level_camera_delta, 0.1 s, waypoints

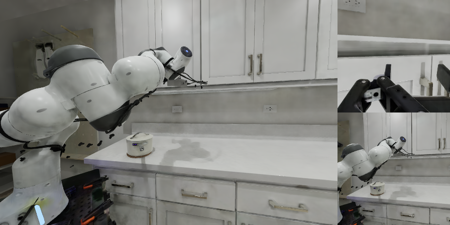R -1 -190 863, -28 25 93, -96 2 -29, 65. Camera 350, 0 5 100, 100 2 0

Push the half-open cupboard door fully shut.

R480496474505500504501
